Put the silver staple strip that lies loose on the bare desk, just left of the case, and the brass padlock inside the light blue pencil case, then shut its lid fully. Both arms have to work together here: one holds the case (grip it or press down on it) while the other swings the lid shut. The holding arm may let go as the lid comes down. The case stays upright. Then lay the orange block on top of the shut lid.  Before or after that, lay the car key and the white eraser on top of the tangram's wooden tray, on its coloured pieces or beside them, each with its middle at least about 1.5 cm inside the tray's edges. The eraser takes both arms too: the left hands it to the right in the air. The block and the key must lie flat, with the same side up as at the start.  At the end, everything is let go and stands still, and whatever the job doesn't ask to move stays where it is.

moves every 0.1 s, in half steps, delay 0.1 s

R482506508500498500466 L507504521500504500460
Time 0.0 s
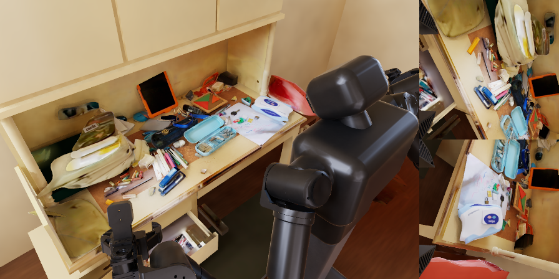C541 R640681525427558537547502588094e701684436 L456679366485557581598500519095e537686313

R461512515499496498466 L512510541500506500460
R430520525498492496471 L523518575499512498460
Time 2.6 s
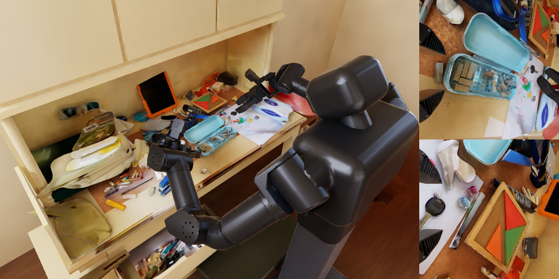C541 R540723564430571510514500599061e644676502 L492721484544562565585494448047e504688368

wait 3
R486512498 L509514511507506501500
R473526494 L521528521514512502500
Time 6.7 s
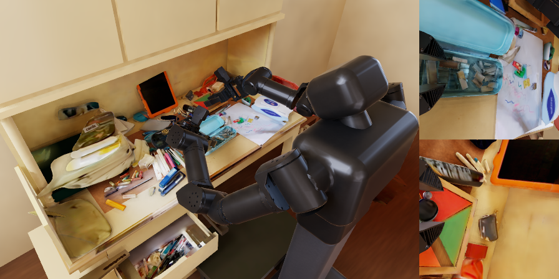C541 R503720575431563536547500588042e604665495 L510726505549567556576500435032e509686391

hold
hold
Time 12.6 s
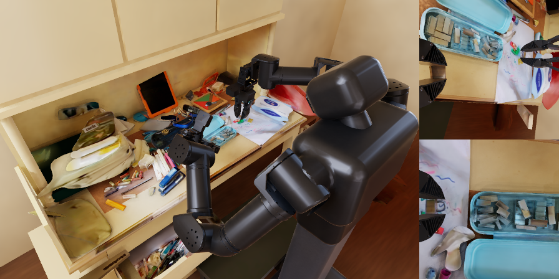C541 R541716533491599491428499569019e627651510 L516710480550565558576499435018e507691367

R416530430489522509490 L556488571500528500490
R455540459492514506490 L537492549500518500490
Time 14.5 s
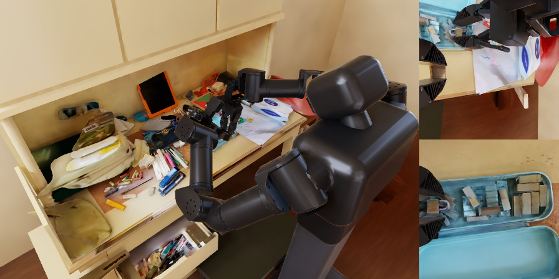C541 R527726521485598487437500578029e616658505 L527708494560564547562499422018e507687384

R503438483488500517509
R509436465474500534509
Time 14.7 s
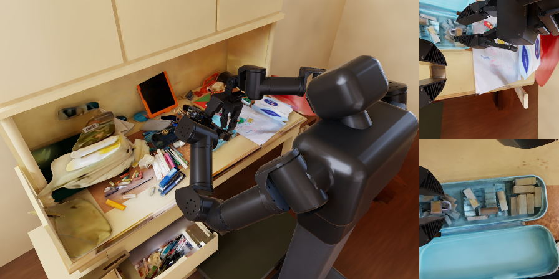C541 R527720520482597485437500577030e618657506 L527708494560564547562499422018e507687384

R517456451468502541506
R520474432467500543500
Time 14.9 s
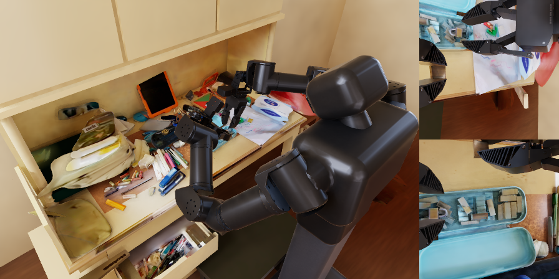C541 R528714517469592475437500578036e627659508 L527708494560564547562499422018e507687384

R523488424466500542500
R524494428466500542500
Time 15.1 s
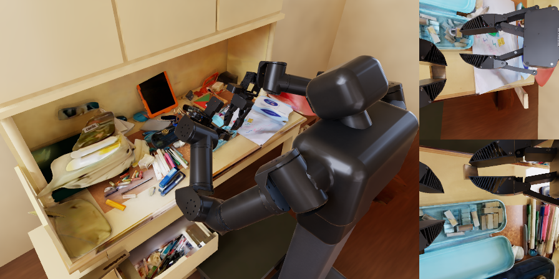C541 R529712511459585467437500578036e635664508 L527708494560564547562499422018e507687384

R521500444475500531500e569564464
R519504463483500521500e547548468
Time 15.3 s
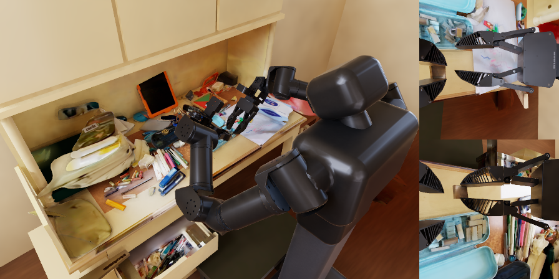C541 R531711502445571456437500578036e646672504 L527708494560564547562499422018e507687384

R507498481492500510500
R505502496
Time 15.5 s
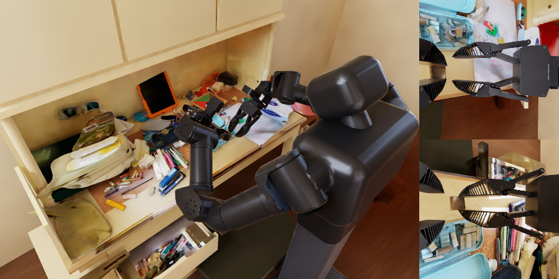C541 R533711499441565452437500578036e649676501 L527708494560564547562499422018e507687384

hold
hold
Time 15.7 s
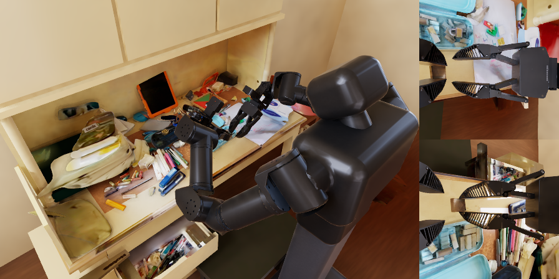C541 R533711499440565452438500578036e650677501 L527708494560564547562499422018e507687384

hold
R494498492
R485500482
R480500480
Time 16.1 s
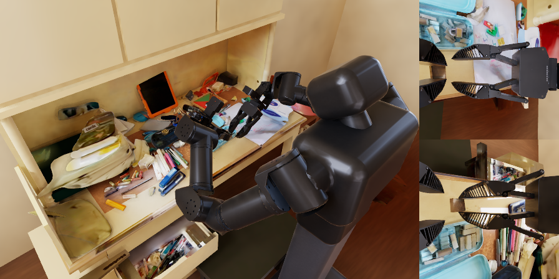C541 R532711498440565452438501578036e650677501 L527708494560564547562499422018e507687384

R481500482
R490498492501500502470
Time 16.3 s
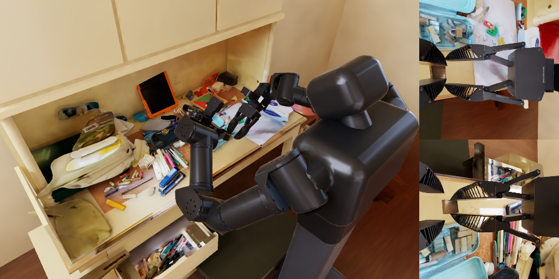C541 R530711496440564452438501578036e648678500 L527708494560564547562499422018e507687384

R496500495501500502470
R500502500500500500478
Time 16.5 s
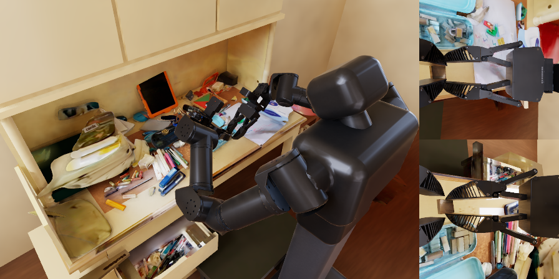C541 R529711495440564452438500578024e647678500 L527708494560564547562499422018e507687384

R500502500500500500489
R500500500500500500489
